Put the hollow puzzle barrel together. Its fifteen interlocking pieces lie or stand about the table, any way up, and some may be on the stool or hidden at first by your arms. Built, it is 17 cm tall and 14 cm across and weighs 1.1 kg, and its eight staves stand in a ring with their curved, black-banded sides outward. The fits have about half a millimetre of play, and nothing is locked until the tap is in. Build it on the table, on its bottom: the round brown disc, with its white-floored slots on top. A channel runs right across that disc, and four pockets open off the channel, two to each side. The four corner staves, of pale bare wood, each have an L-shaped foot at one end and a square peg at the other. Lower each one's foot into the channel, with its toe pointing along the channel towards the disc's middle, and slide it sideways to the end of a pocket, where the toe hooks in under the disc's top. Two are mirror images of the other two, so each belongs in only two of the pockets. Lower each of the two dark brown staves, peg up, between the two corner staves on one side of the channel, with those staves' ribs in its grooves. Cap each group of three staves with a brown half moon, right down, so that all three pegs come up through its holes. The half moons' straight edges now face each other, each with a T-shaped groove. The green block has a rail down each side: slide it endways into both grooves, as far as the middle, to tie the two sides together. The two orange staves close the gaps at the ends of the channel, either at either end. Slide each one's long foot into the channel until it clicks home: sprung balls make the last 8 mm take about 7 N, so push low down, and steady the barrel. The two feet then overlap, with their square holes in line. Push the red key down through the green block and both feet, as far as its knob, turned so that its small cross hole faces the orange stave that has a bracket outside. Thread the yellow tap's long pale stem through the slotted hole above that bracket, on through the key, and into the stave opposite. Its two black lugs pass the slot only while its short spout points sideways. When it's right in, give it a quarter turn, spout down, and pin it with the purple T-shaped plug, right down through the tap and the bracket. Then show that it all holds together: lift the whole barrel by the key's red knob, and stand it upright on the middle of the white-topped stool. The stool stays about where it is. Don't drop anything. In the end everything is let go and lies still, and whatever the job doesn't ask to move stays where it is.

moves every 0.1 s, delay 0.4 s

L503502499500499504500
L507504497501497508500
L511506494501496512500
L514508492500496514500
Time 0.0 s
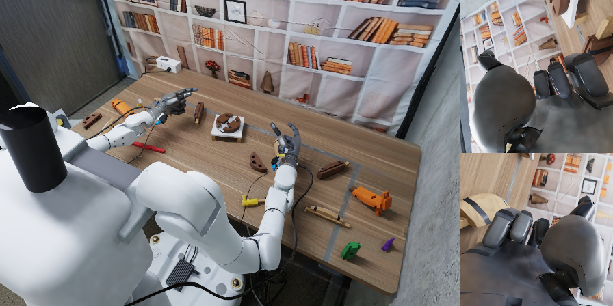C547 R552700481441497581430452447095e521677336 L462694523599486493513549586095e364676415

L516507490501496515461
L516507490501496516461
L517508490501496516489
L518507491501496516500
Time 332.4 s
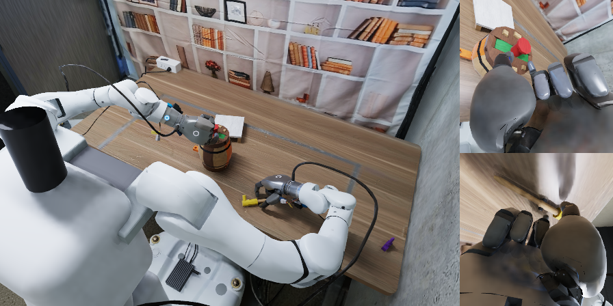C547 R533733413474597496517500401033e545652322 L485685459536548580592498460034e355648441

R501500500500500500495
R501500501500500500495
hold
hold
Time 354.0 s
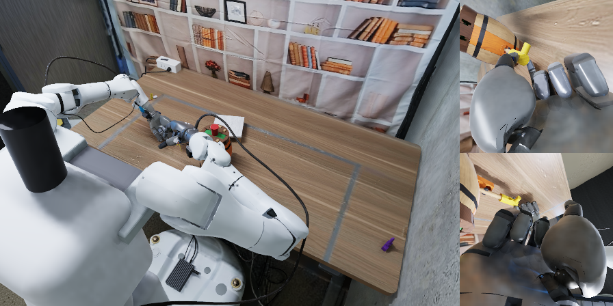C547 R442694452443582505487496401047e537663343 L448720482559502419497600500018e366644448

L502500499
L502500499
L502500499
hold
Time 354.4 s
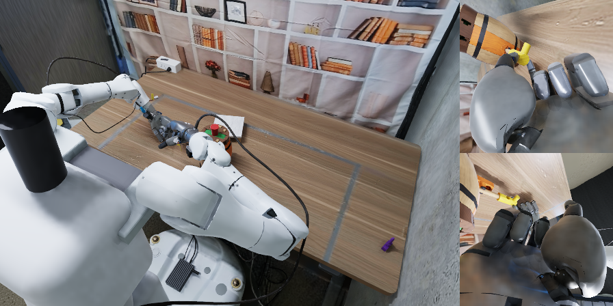C547 R442694452443582505487496401047e537663343 L449720482559502419497600500018e366644448

hold
hold
L501501499
L502501498
L503500498
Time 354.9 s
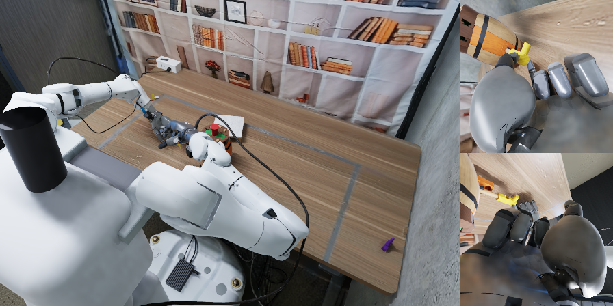C547 R442694452443582505487496401047e537663343 L450720481559502419497600500018e366644448

L504500498
L504500498
L505500497
L506500497
L506500497
L503500498
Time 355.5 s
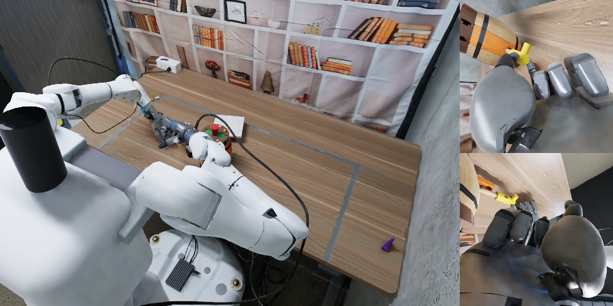C547 R442694452443582505487496401047e537663343 L451720481559502419497600500018e367644448

hold
hold
hold
L505500498
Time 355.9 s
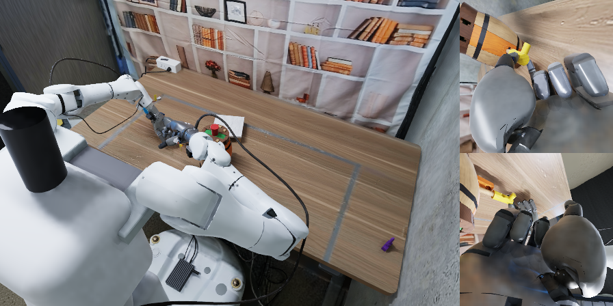C547 R442694452443582505487496401047e537663343 L453720480559502419497600500018e367645448

L510500496
L512500494
L510500495
L508500496
L508500496
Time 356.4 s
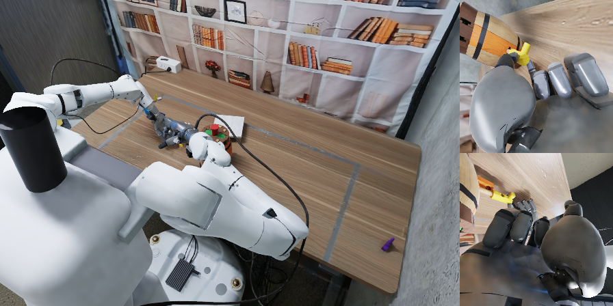C547 R442694452443582505487496401047e537663343 L454720479559502419497600500018e367645448

L508500496
L508500496
L506500497
L503500498
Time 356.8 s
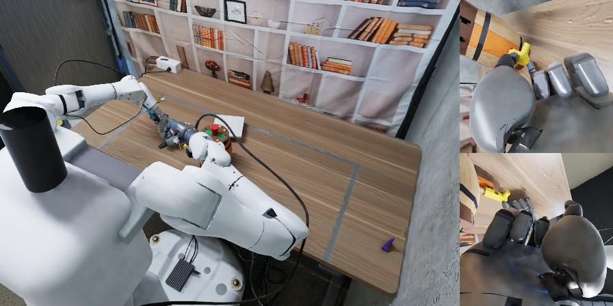C547 R442694452443582505487496401047e537663343 L458720478559502419497600500018e369645448

hold
hold
hold
L500500500507500496490
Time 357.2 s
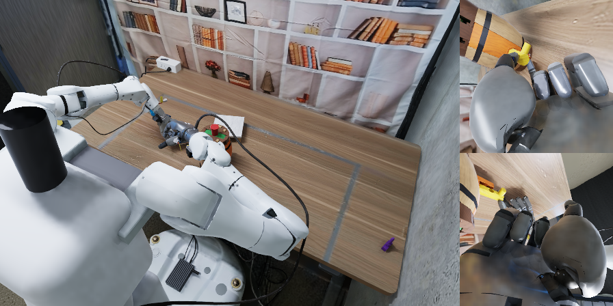C547 R442694452443582505487496401047e537663343 L460720477559502419497600500018e368646448

L500500500514500493490
L498500498517500492490
L498500497516500493490
L498501497516500493490
L498501497516500492490
L498501497516500492490
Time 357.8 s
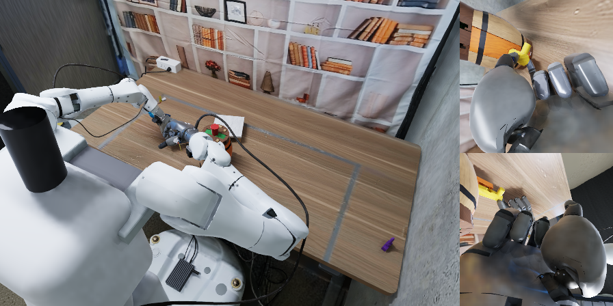C547 R442694452443582505487496401047e537663343 L461720477559510420505599516018e361647444

L498501497516500492490
L498501497516500493490
L498502497516500493490
L498502497516500492490
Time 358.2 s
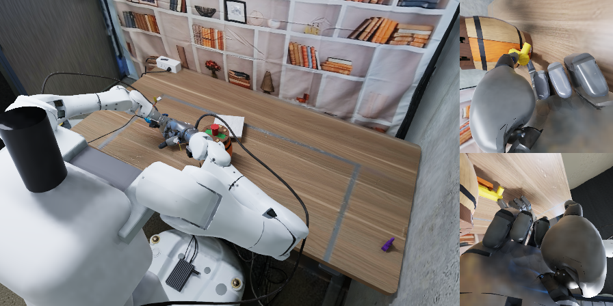C547 R442694452443582505487496401047e537663343 L461720477561521424513592536018e352648439

L497502497515500492490
L497502497515500493490
L498502497516500493490
L498502497516500493490
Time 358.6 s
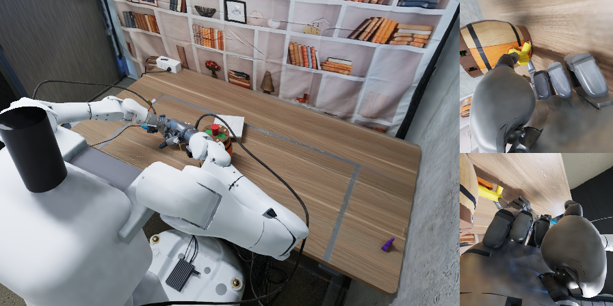C547 R442694452443582505487496401047e537663343 L461720477564533431524577560018e344649432

L498502498515500493490
L498503498515500493490
L498503498515500492490
L498503498515500492490
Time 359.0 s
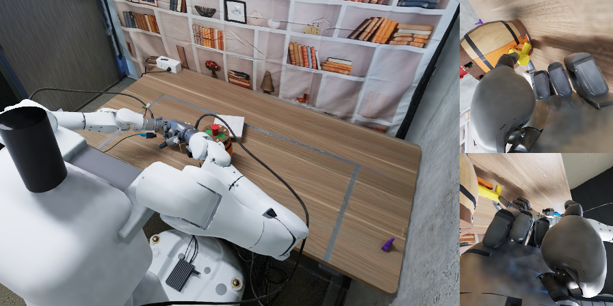C547 R442694452443582505487496401047e537663343 L461720477568542440531557576018e341652428

L498503499515500492490
L499502499515500493490
L499502499515500493490
L499503499515500492490
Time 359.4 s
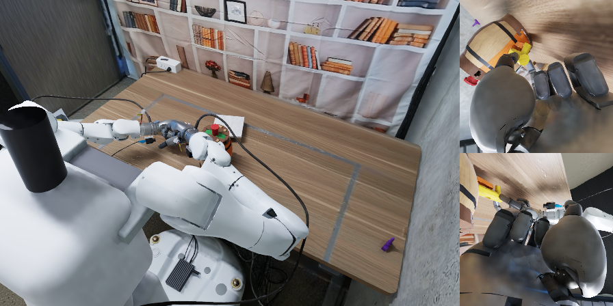C547 R442694452443582505487496401047e537663343 L460720477572547449536537586018e341655425

L499503499515499492490
L499502500508499496490
hold
hold
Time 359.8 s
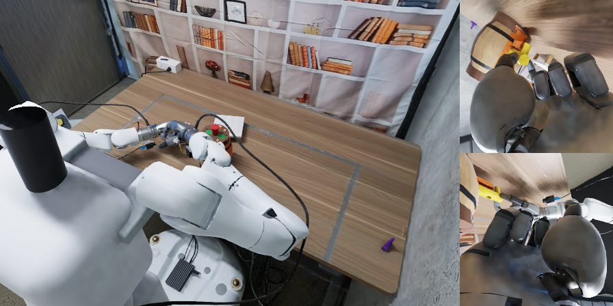C547 R442694452443582505487496401047e537663343 L460720477578550462539509592018e344660422

hold
L499501500500500500521
L499501500500500500521
L500501500500500500516
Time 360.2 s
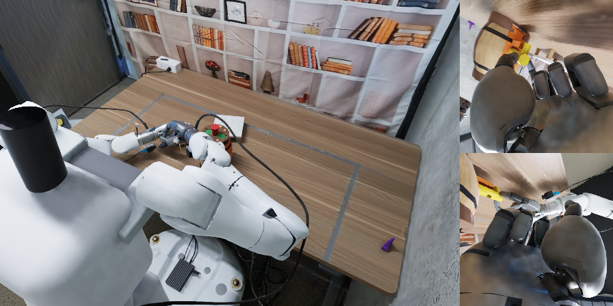C547 R442694452443582505487496401047e537663343 L460721477580549466539501592018e347663421

hold
hold
hold
hold
R512494498500502500483 L499495500
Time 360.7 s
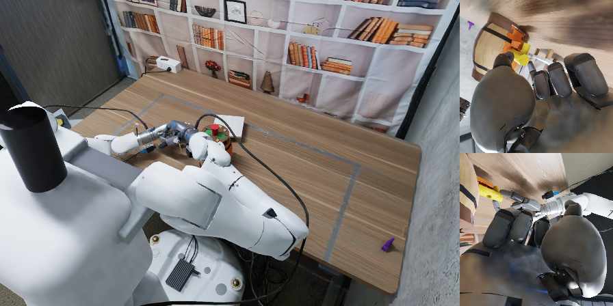C547 R442694452443582505487496401047e537663343 L460721477580549466539501592033e347664421

R524488497500504500483 L497489501
R533485498501506499500 L496489502
R534483497501507499500 L496491503
R530485496500506500500 L497493501
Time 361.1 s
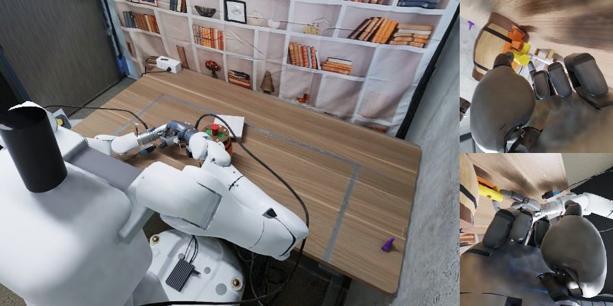C547 R442693451442582505487496401040e538662341 L460720477580549466539501592033e347663421

R531486496501506500500 L498496501
R534486496501507500500
R535486495500508499500 L499501501
R535486494500508499500 L498501501
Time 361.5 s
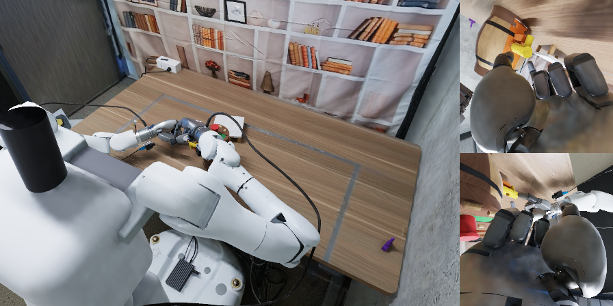C547 R454688450443582509479497402032e542658335 L460717477580549466539501592033e345661421

R535485494501507500500
R535486494501507499500
R535487493500508499500
R535488492500508499500
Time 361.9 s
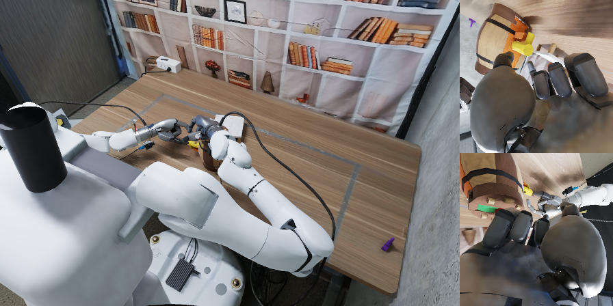C547 R468682448444582516468497405032e547650326 L459716477580549466539501592033e344661421

R536489492501508499500
R535490492501508499500e499477474
R535492491500508499500e495480474
R535493489499509500500
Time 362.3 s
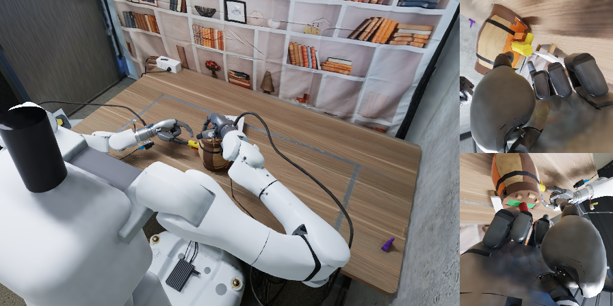C547 R482677446446581522458497409032e550640317 L459716478580549466539501592033e344661421

R537494489500510499500
R536494489500509499500e483516470
R535497488500509500500e478532469
R536496488500511501500
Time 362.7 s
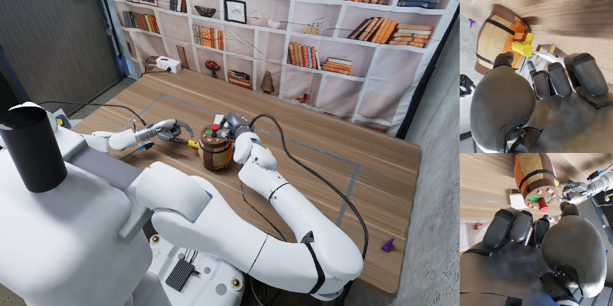C547 R496672443450581529447498415032e549632307 L459716478580549466539501592033e344661421

R535496488500511501500
R535496488500510500500
R535497487500510500500e482514480
R535498486501511500500e482513481
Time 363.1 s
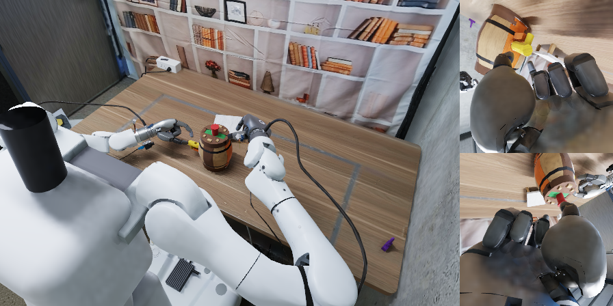C547 R510670439455582536436499423032e543635297 L459716478580549466539501592033e344661421

R534499486501511500500
R534500485500511500500
R534501485500511500500
R534501485500511500500
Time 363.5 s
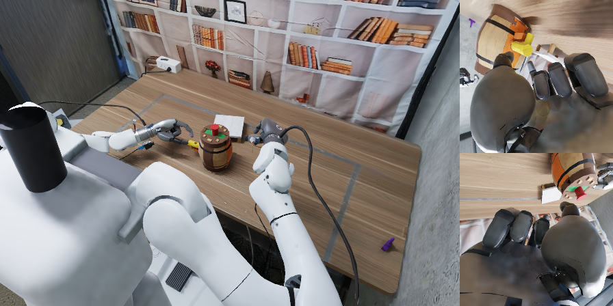C547 R523669434460582541427499431032e538640290 L459716478580549466539501592033e344661421

R534502485500511500500
R534502485501511500500
R534503485500512500500
R535504484500512500500
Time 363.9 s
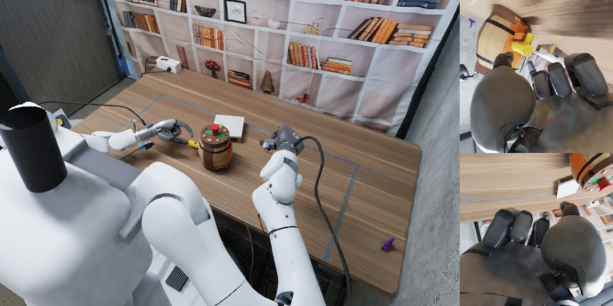C547 R536669429467581548417499444032e532643284 L459716478580549466539501592033e344661421

R534503485501511499500
R534504484500512500500
R534505483500512500500
R534504484501511500500
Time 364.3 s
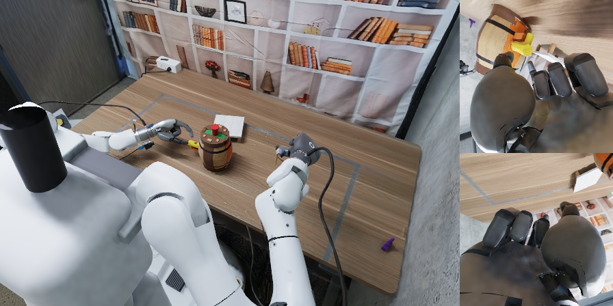C547 R551670422476581553409499459032e527645280 L459716478580549466539501592033e344661421

R535504484500512500500
R535505484500512500500
R533503485501511500500
R533505484501512500500
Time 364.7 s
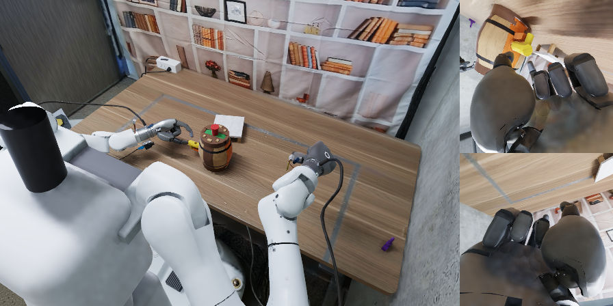C547 R563672417483581557404500472032e524647278 L459716478580549466539501592033e344661421

R534505484500512500500
R533506485500512500500
R533505485501512499500
R531508484501512500500
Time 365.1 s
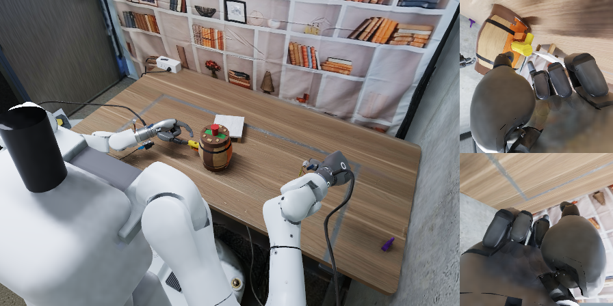C547 R577674410493581559401500489032e522649278 L459716478580549466539501592033e344661421

R531509483501512500500
R532509483501512500500
R531511483500512500500
R530512482500512500500
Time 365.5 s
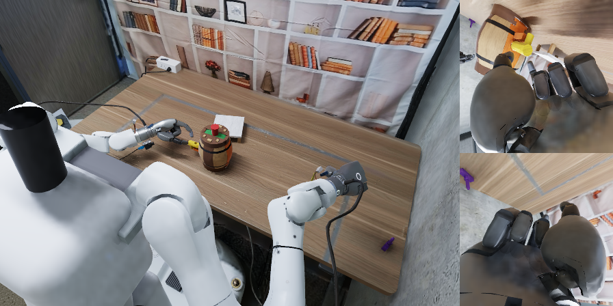C547 R590676404504580559400500506032e522653281 L459716478580549466539501592033e344661421

R529512483501512500500
R527515482501512500500
R526517482501512500500
R525519481501513500500
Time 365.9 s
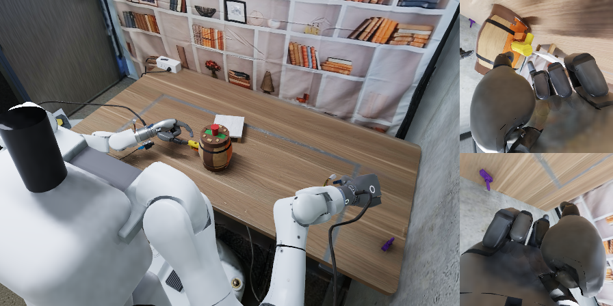C547 R604681396515580558403501525032e521658285 L459716478580549466539501592033e344661421

R523521481500513501500
R521522481500512501500
R520522481501511500500
R518525481501511500500
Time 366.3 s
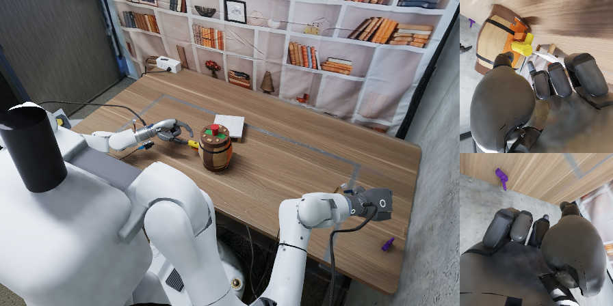C547 R615688388526579555409501542032e519663289 L459716478580549466539501592033e344661421

R515527481501511500500
R514527482501511500500
R512528482501510500500
R510527484501509500500
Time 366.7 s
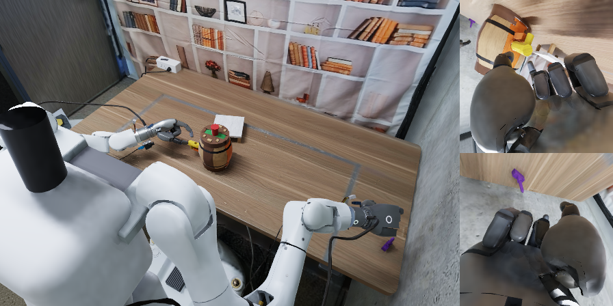C547 R623697379535579550417500556032e516669295 L459716478580549466539501592033e344661421

R507524486500508501500
R505518490500506501500
R505513493501504500500
R504511494501504499500
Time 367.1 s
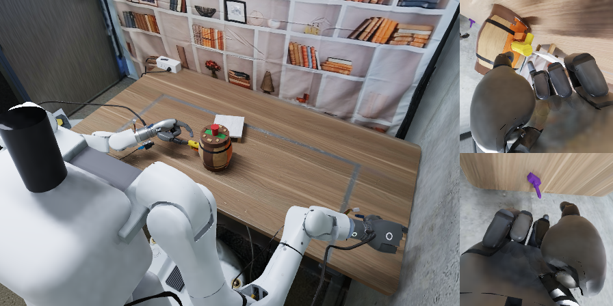C547 R628708371542579545426500568032e512674300 L459716478580549466539501592033e344661421

R503510494500503500500
R502508497500502500500
R502506497500502500500e496504507
R502506498
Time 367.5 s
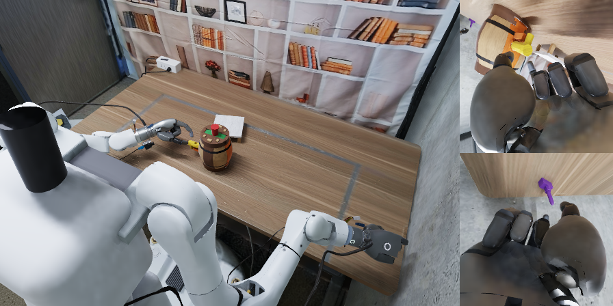C547 R630714367545579542432500573032e510676304 L459716478580549466539501592033e344661421

R502506498501502500500
R503505497
R502503498
hold
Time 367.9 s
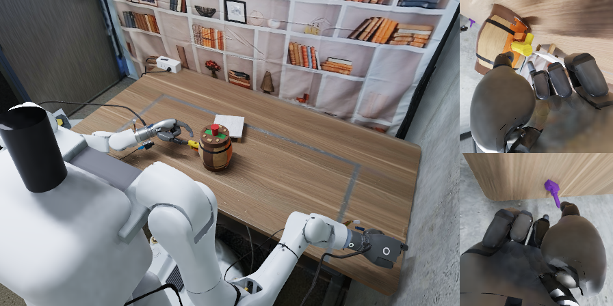C547 R630717366546579541434500575032e509678305 L459716478580549466539501592033e344661421

hold
hold
hold
R505508504500501500500
